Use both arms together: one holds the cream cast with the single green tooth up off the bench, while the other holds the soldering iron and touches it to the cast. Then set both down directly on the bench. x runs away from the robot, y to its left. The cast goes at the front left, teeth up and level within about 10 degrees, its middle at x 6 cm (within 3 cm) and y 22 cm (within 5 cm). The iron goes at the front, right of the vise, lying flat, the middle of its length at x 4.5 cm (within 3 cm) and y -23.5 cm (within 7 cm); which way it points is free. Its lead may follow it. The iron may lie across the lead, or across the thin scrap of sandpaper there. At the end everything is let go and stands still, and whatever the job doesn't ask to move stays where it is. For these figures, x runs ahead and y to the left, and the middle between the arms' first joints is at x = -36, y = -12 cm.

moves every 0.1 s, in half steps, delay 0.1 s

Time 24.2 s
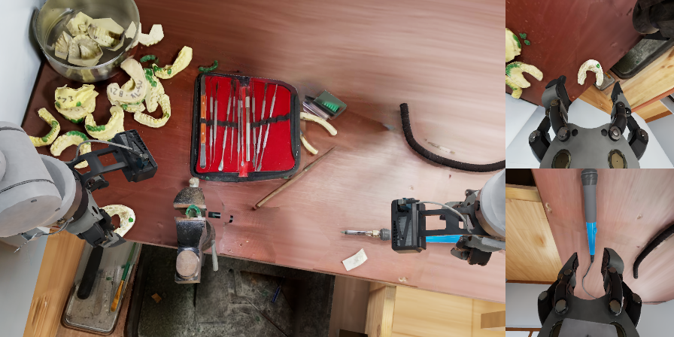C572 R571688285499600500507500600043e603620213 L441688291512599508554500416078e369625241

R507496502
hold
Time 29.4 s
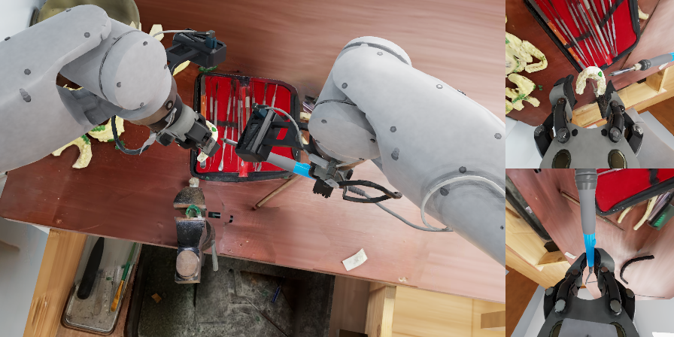C572 R522675303500600500538501592013e566588242 L476676317526597504583480449055e397609266

R491500505
R489500505
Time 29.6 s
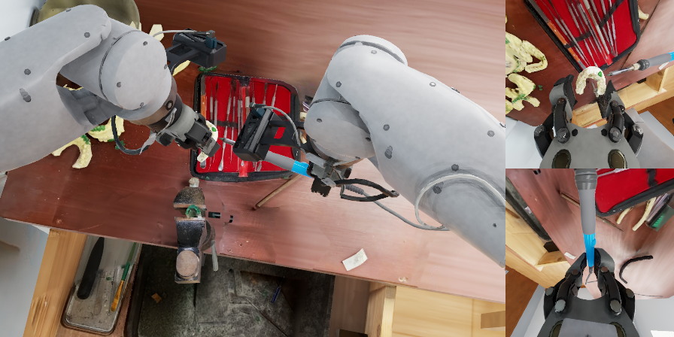C572 R521675304500600500538500593013e565588242 L476676317526597504583480449055e397609266

R500500500
R500500500
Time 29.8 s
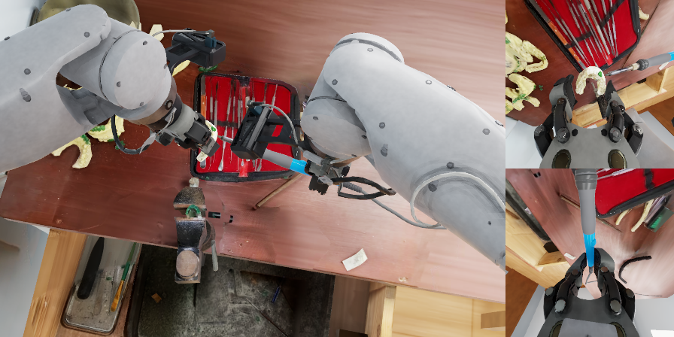C572 R521675304500600500538500592013e564588243 L476676317525597504584480449055e397609266

hold
hold
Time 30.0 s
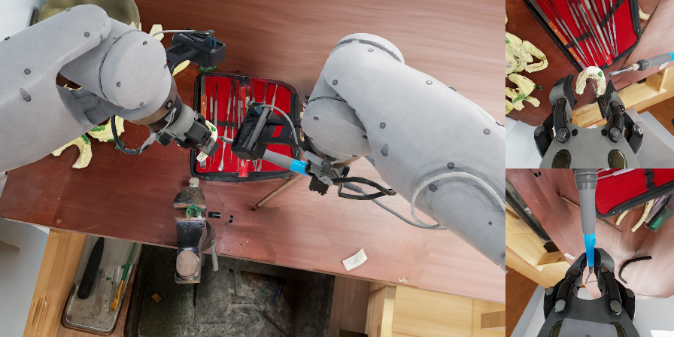C572 R521675304500600500538500592013e564588243 L476676317525597504584480449055e397609266

hold
hold
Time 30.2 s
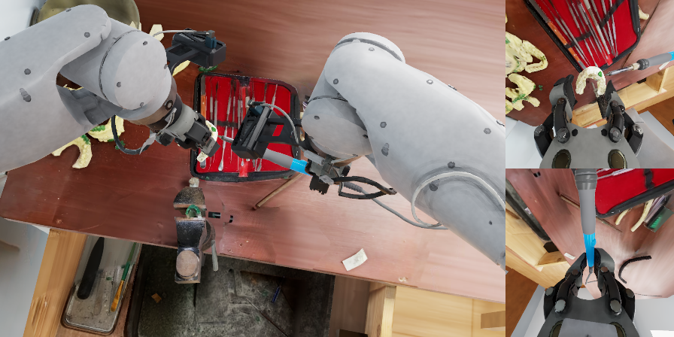C572 R521675304500600500538500592013e564588243 L476676317525597504583480449055e397609266

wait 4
R513500494 L477500498
R528500488 L452500499501500504490
R540502478 L429502499502498508490
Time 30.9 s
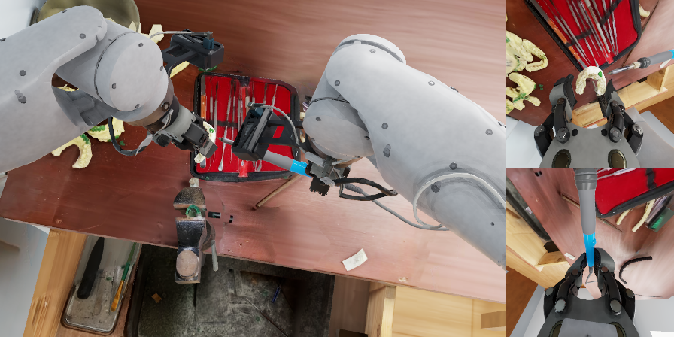C572 R522675303500600500538500593013e566587242 L473675317525597504583480448055e395609265

R542506472 L424504496502500508490
R543508469500498500490 L419504494502500508490
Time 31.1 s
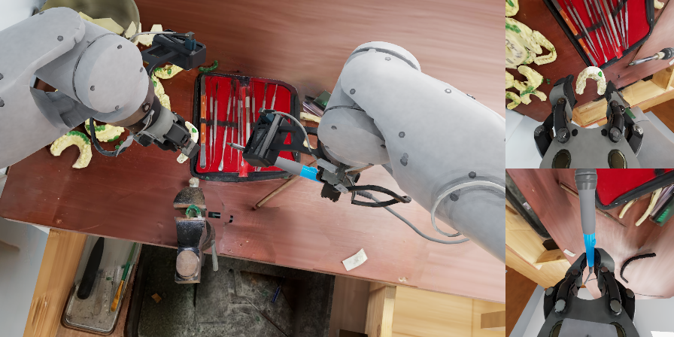C572 R525676301500600500537500593013e569587240 L467675316523597505584483448055e391608263

R531504479 L443504497502500506490
R528506475 L445506490500500506490e468480482
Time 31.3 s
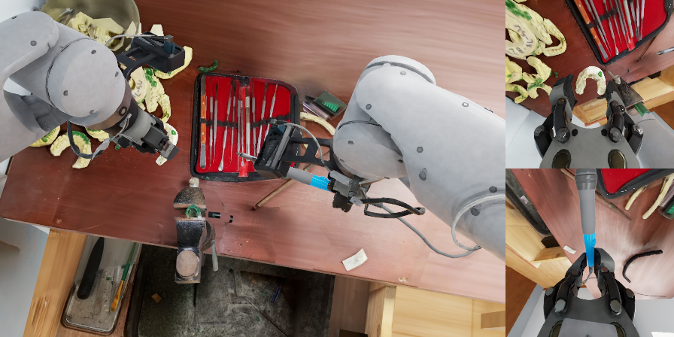C572 R529676298500600500537500593013e573586239 L460676316521598506584485448055e387608261

R529508469 L437508482500500508490e460478476
R535512461 L420508481503498510490
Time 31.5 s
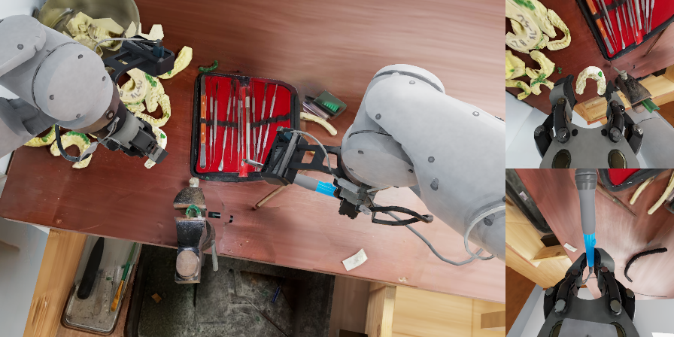C572 R531677296500600500536500593013e576585237 L455676314519598505584486447055e383606259

R524508475501500498490 L446506486502500506490
R523508473 L448508485502500506490
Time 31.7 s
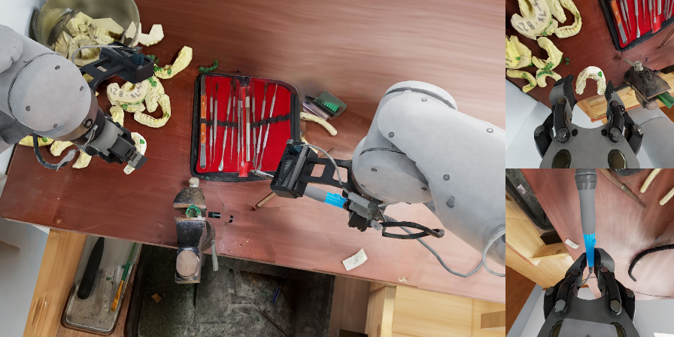C572 R534678292500600500536500593013e579585235 L448677313517598506584489447055e379605256

R526510468500498500490 L438510480502500508490
R533512462 L425512475502498508490
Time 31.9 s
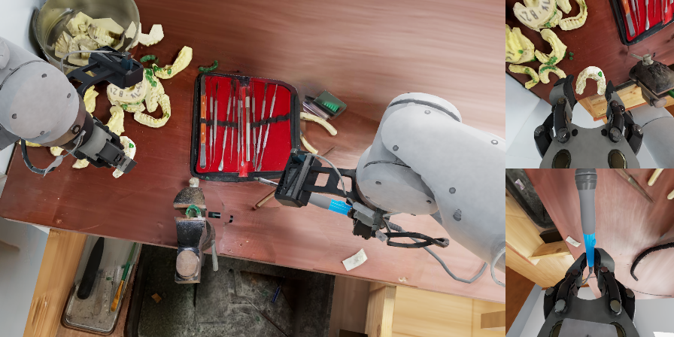C572 R536679290500600500535500594013e581585233 L443678311515599507584491447055e376604254

R523508473 L447508482500500506490
R522510473 L447508482500500506490e474486474
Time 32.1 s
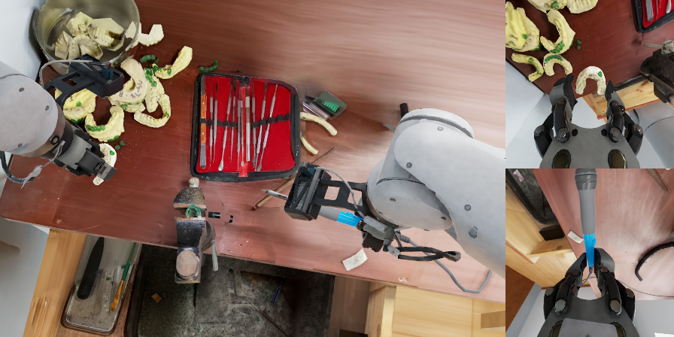C572 R538680286500600500535500594013e584585231 L437678309512599508584493447055e372604250

R527514470500498500490 L438510478502500508490e469484465
R531518462 L425514475503498510490
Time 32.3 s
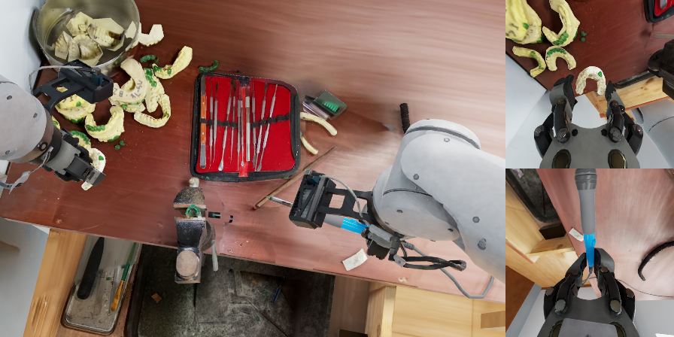C572 R540682284500600500534500594013e586585229 L432679307510599508584495446055e370603248

R522512473 L450510483502500506490
R514520484 L454522484501500504490
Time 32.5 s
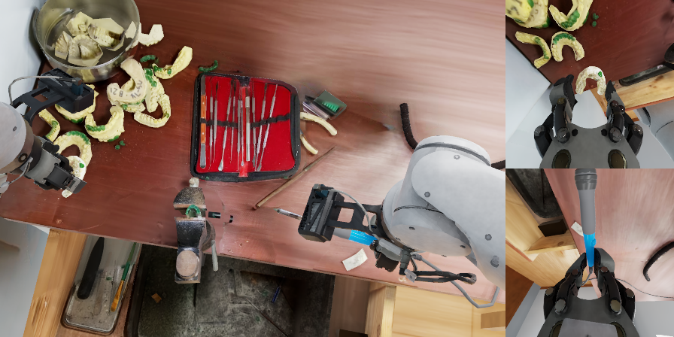C572 R543683280500600499534501594013e589585227 L425680305508599509584498446055e366602244

R511528489 L448536484502500506490
R509524487 L458532485
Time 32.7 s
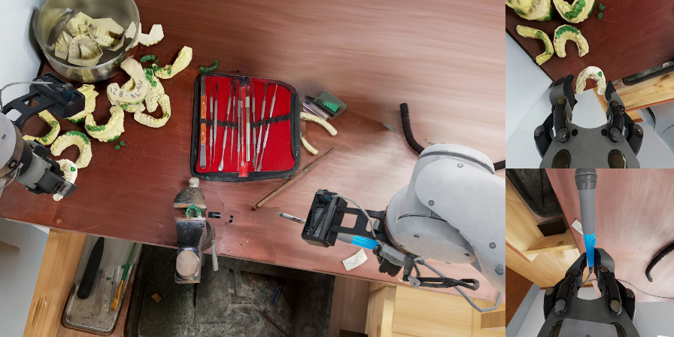C572 R544685279500600500534500594013e590586226 L421682304506599510584500446055e365602241

R506528492e508522500 L479538493
R504536499 L487552499
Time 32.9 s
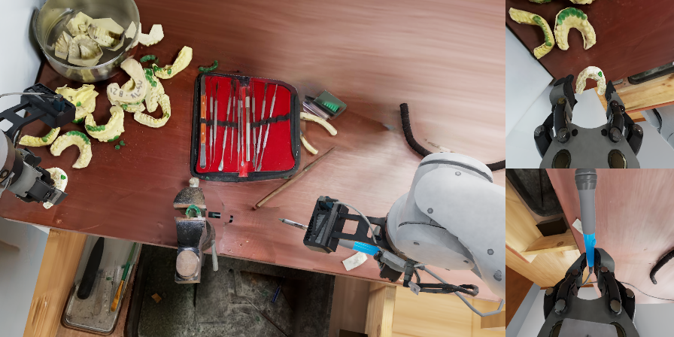C572 R544688278500600500534500594013e590587226 L418686303505599510584501446055e363603240

R501538498 L486554496
R502532499 L493540496
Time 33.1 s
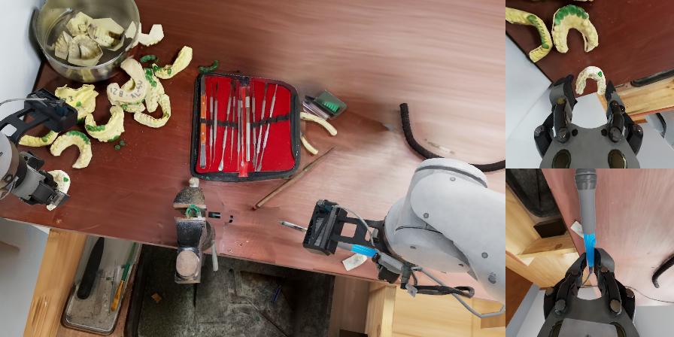C572 R544691278500600500534500594013e591590227 L417691303505599510584501446055e364604240

R502522499 L496524499
R504516499 L496518499
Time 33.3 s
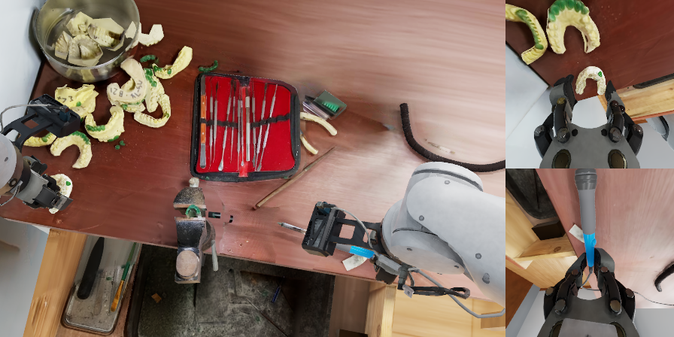C572 R544694278500600499534501594013e590591228 L417694302505599510584501446055e364605241

R502508501502500499528 L496510501498498501522
R502504501502500499528 L496506499498500501522
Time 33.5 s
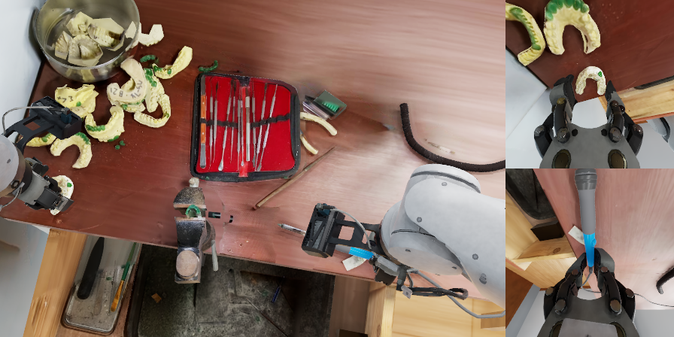C572 R544695278500600500534500594015e590592228 L417695302505599509584501446055e364605241

R502504499500500500522 L496504499500500500519
R501502498500500500505 L496502499
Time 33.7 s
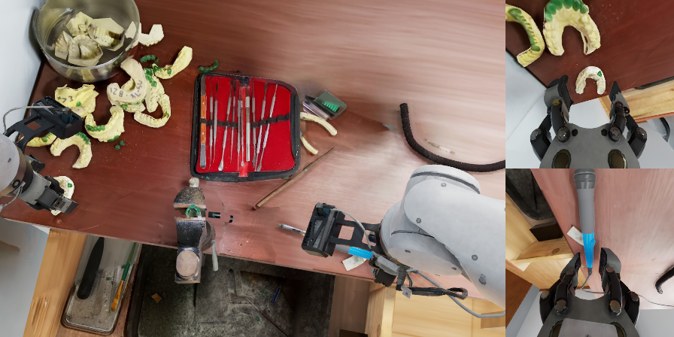C572 R544695278500600500534500594036e590592228 L417695302506599509584500446073e364605241

L494502500
L496502499
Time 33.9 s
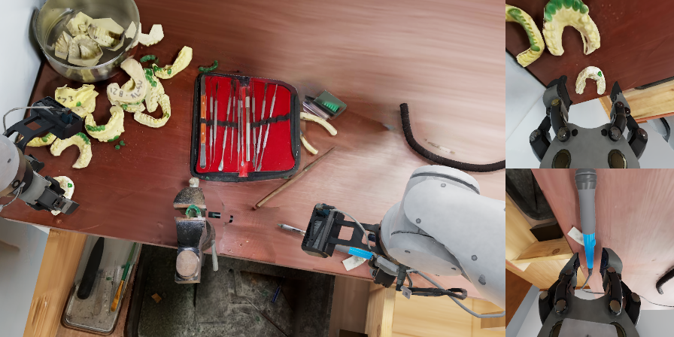C572 R544696278500600500534500594039e590592228 L417695302506599509584500446075e364605241

R504502499 L496502499
R504482499 L496484499
R502464499 L496466499
R501430504500500500516 L497432503
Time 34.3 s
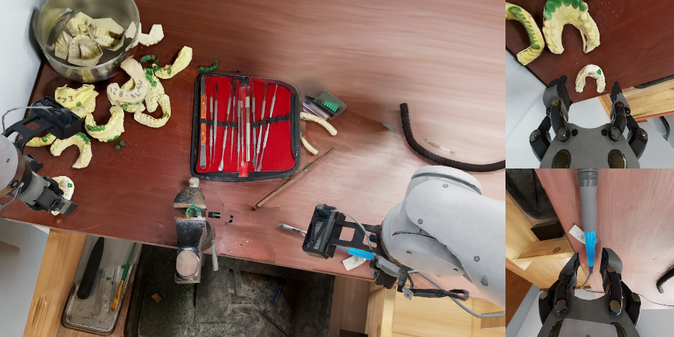C572 R544694278500600500534500594039e591591227 L417694302505599509584500446075e364605240

R501408504500500500516 L497410503
R502404506504500499510e515472473 L497406505
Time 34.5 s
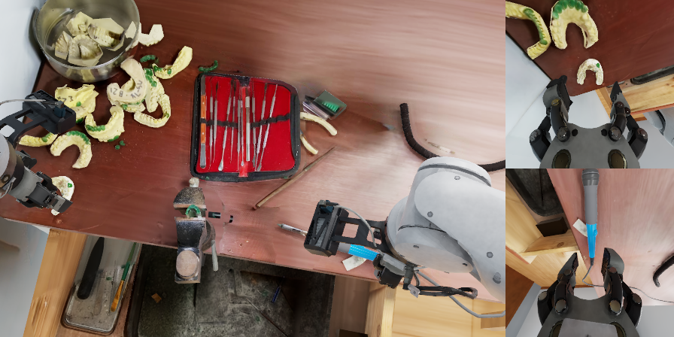C572 R544687277500600498534501594048e591588225 L417686302505600508584500446075e363603239

R501412504e511476474 L497414505
R499450502 L497450505
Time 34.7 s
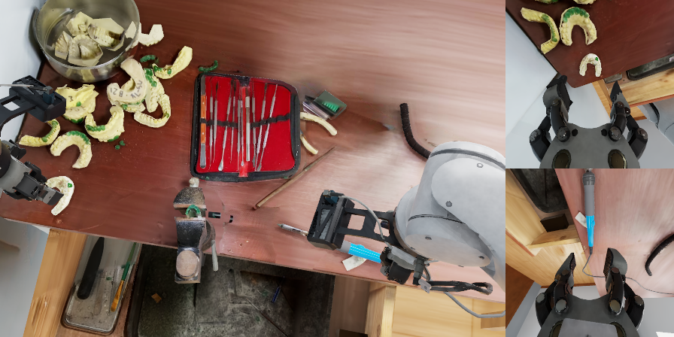C572 R545677277501600499534501594054e592585223 L417677302505600509584500446075e362601238

R502482506 L499482504
R502500499
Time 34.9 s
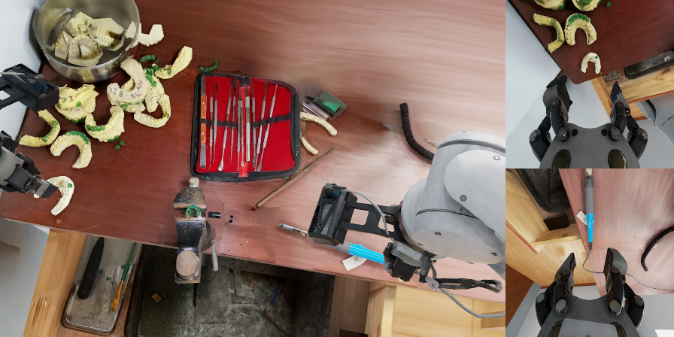C572 R544673278500600500534500594054e593583222 L417673303505599510584501446075e362600238

L497502497
L496502499
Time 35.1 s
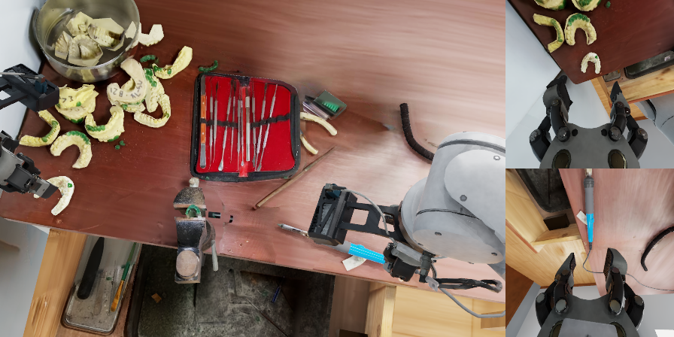C572 R544673278500600500534500594054e593583222 L417673303506599510584501446075e362600238

L496502499
L496502499
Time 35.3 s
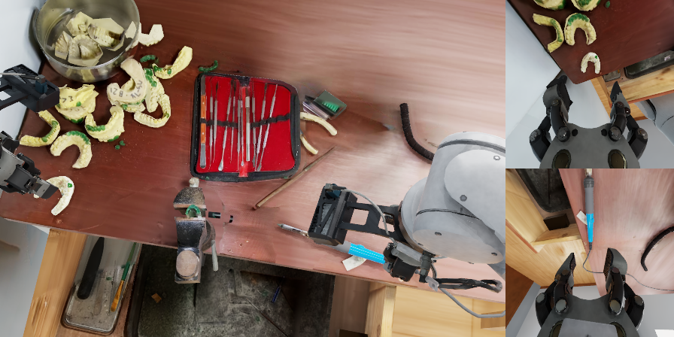C572 R544673278500600500534500594054e593583222 L417673303506599510584501446075e362600238

L496502499
L496502499
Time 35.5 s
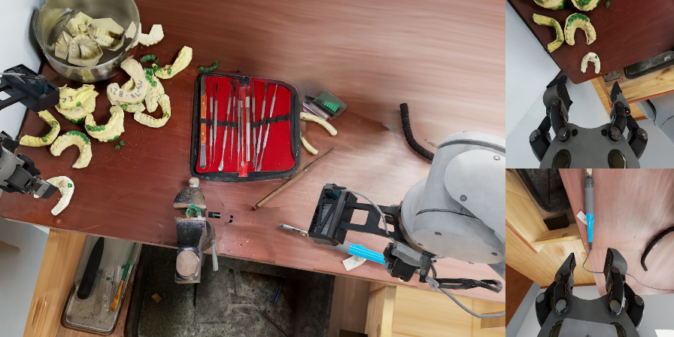C572 R544673278500600500534500594054e593583222 L417673303506599510584501446075e362600238

L496502499
hold
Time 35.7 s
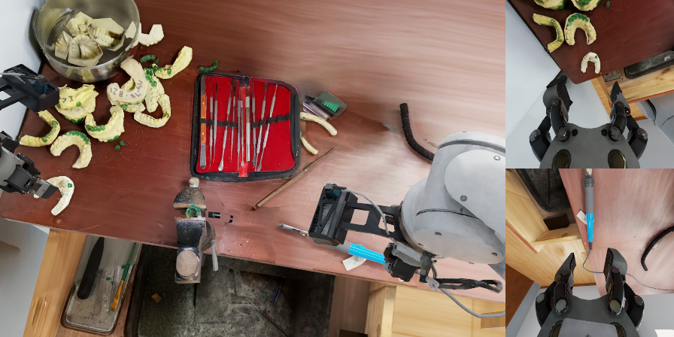C572 R544673278500600500534500594054e593583222 L417673302506599510584501446075e362600238

hold
hold
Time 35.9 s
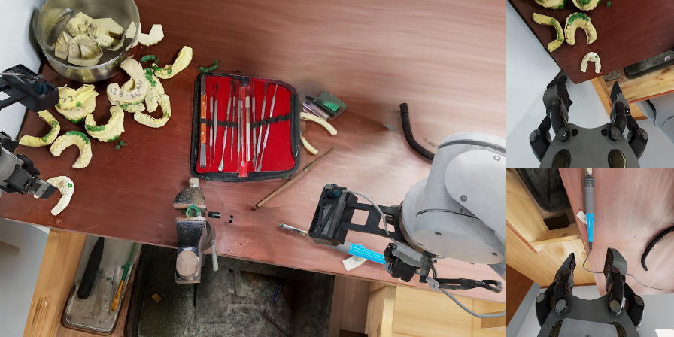C572 R544673278500600500534500594054e593583222 L417673302505599509584501446075e362600237

hold
hold
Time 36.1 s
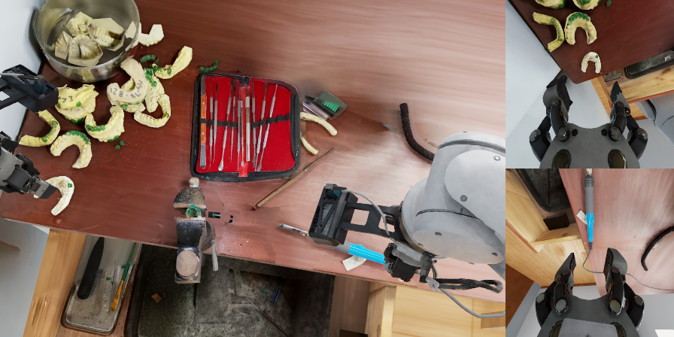C572 R544673278500600500534500594054e593583222 L417673302505599509584501446075e362600237

done
